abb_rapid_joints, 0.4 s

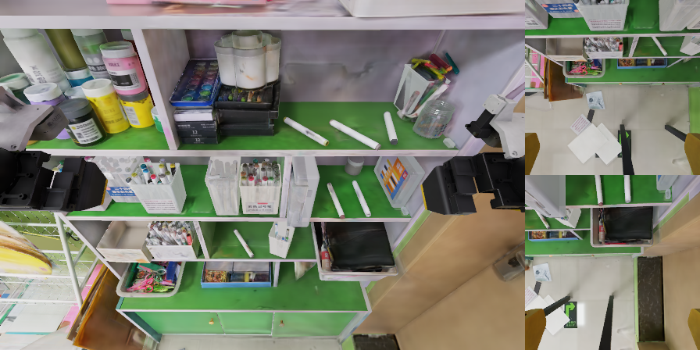R joints -12 78 97 -83 -6 -10, 282 -284 354, 47 1 -88, -1 -100 -1, 94. L joints 12 77 98 -83 6 11, 280 288 362, 49 1 -87, 1 -100 -1, 94. Camera 61 3 605, 73 1 -68, 1 -100 0
T_ROB_R: MoveAbsJ [-12.3,77.7,97.4,-82.6,-5.5,-10.1], vmax, fine, tool0;
T_ROB_R: g_MoveTo 94.0;
T_ROB_L: MoveAbsJ [12.5,76.9,98.2,-82.6,5.8,11.1], vmax, fine, tool0;
T_ROB_L: g_MoveTo 94.0;

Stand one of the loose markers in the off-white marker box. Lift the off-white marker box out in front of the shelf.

T_ROB_R: MoveAbsJ [-12.5,76.4,86.7,-70.8,-6.2,-10.2], vmax, fine, tool0;
T_ROB_R: g_MoveTo 40.1;
T_ROB_L: MoveAbsJ [7.2,72.8,84.6,-71.5,3.9,6.7], vmax, fine, tool0;
